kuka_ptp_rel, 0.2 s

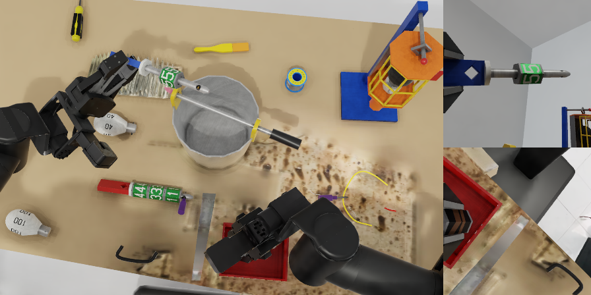R joints -34 -41 72 -126 27 35 79, 237 -28 77, -21 28 -94, 77 63 1, 28. L joints -38 49 -57 -63 -42 -38 54, 536 219 257, 61 -67 41, 21 -37 -91, 30. Camera 159 1 1087, 27 3 -96, 10 -99 0

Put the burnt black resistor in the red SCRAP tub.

R: PTP_REL {A1 0.72, A2 0.53, A3 0.80, A4 2.86, A5 0.08, A6 -1.76, A7 -1.96}
R: GRIP(0.0)
L: GRIP(0.0)
